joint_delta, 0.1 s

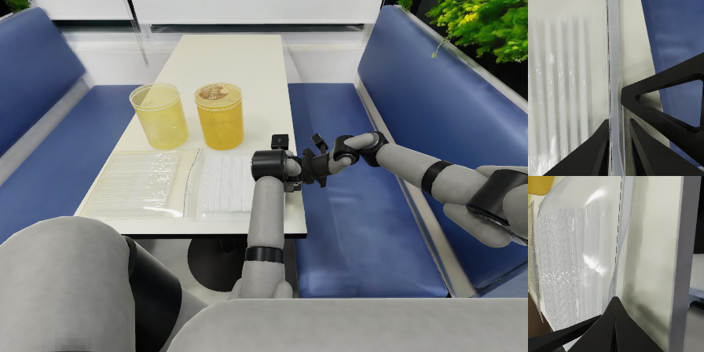R joints -37 20 -42 -61 96 46 -2, 576 -13 21, 27 74 -61, 0 -64 -77, 0. L joints 14 -19 -19 -114 -14 75 3, 549 4 23, 57 -19 -80, -12 -98 14, 17. Torso joints 707. Base. Camera 63 58 559, 69 0 -73, 0 -100 0

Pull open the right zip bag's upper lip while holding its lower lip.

R500500500500500499500500 L503504500500502499497499 B500500500
